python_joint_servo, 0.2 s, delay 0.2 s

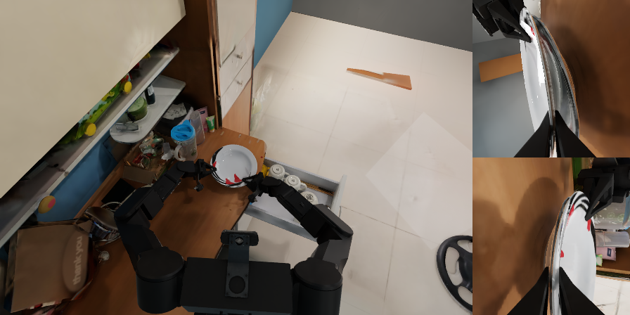R joints -43 24 63 -70 42 12 -25, 529 -1 38, 37 86 -35, 28 26 92, 11. L joints 49 -33 -64 57 -53 9 47, 567 147 61, 31 -87 -38, 3 41 -91, 4. Camera -141 -5 1199, 57 4 -82, 7 -100 0
right.servo_j([-0.757, 0.415, 1.099, -1.224, 0.729, 0.212, -0.440])
right.gripper.move(0.011)
left.servo_j([0.862, -0.582, -1.114, 0.988, -0.922, 0.157, 0.827])
left.gripper.move(0.004)

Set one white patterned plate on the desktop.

right.servo_j([-0.747, 0.405, 1.107, -1.210, 0.730, 0.206, -0.444])
right.gripper.move(0.040)
left.servo_j([0.851, -0.582, -1.113, 0.984, -0.922, 0.158, 0.827])
left.gripper.move(0.000)
